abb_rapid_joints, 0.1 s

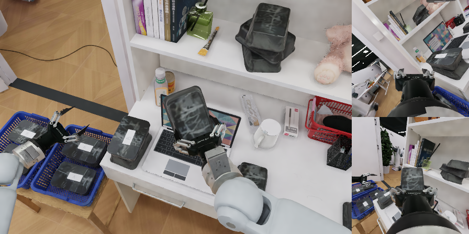R joints -1 44 -50 128 79 -26 46, 518 20 349, 80 50 -33, 57 -80 17, 101. L joints 83 -58 -58 -89 4 -20 38, 544 434 176, 92 -35 -16, -36 -67 -65, 81. Camera 87 -55 1003, 55 16 -82, 27 -96 0
T_ROB_R: MoveAbsJ [-0.6,43.6,-49.8,128.3,78.8,-26.3,46.0], vmax, fine, tool0;
T_ROB_R: g_MoveTo 100.9;
T_ROB_L: MoveAbsJ [82.6,-58.0,-57.7,-88.6,3.5,-20.1,38.1], vmax, fine, tool0;
T_ROB_L: g_MoveTo 81.4;

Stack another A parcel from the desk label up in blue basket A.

T_ROB_R: MoveAbsJ [-0.7,44.4,-52.6,125.7,69.0,-21.2,36.7], vmax, fine, tool0;
T_ROB_R: g_MoveTo 59.6;
T_ROB_L: MoveAbsJ [80.5,-56.8,-57.6,-86.0,-2.5,-21.4,42.0], vmax, fine, tool0;
T_ROB_L: g_MoveTo 82.3;
